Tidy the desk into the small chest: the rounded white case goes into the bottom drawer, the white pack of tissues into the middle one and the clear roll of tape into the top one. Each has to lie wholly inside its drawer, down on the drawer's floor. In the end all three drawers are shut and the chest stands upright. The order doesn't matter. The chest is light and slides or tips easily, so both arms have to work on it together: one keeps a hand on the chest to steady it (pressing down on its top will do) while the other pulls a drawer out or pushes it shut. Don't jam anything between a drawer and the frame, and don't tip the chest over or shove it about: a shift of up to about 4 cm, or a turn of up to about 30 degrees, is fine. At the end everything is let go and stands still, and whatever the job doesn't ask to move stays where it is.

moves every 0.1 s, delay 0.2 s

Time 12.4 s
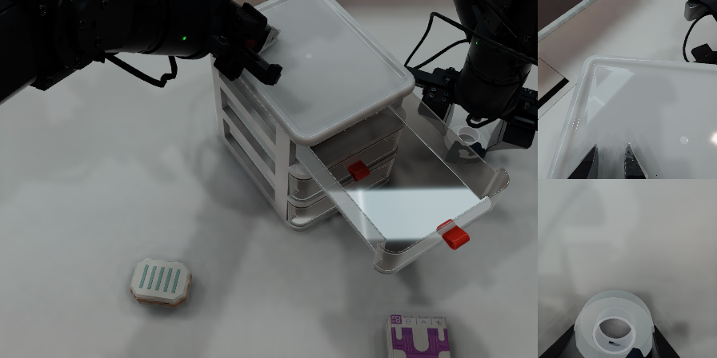C557 R556648362508598517591499458048 L500610366561558553565501424013

R500491500 L496517494494500504500
R500480500 L496517494494500503500
R504462492499496500490 L496517494495500503500
R509449485499493500490 L496517494495499504500
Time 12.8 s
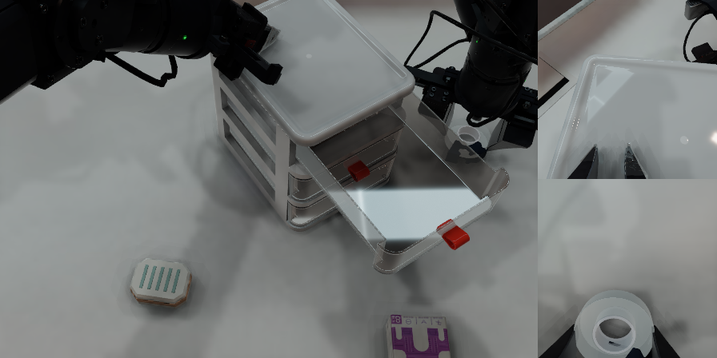C557 R556645362508598516591499458048 L500610366561559553565501424013

R516442473499487500490 L496517494495499504500
R522439466501482501490 L496517494494499504500
R524442461501479501490 L496517494494499504500
R523445461500478501490 L496517494494499504500
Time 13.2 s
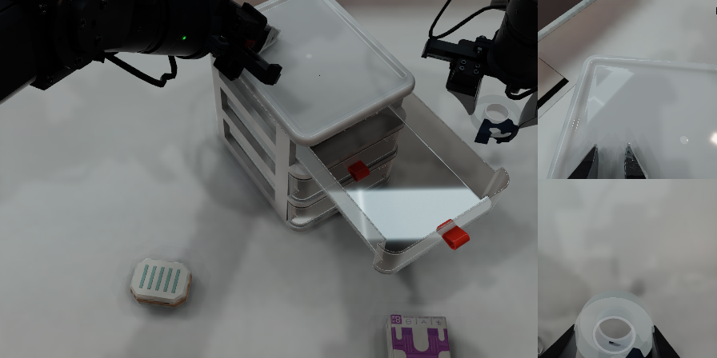C557 R562626354506598517596499470048 L500610366562558553565501424013

R514446459500474500490 L496517494495500504500
R505446455499470501490 L496517494495500503500
R474463463499468501490 L496517494494500504500
R448481472499467501490 L496517494494499504500
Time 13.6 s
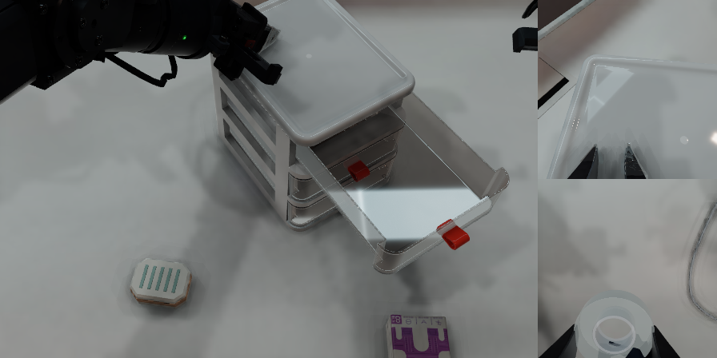C557 R570606340501598519600499500048 L500610366561558553565501424013

R430500485499470501490 L496517494494499504500
R429508492499476502490 L496517494495499503500
R436509496501480502490 L496517494495499503500
R439511498501482501490 L496517494495500504500
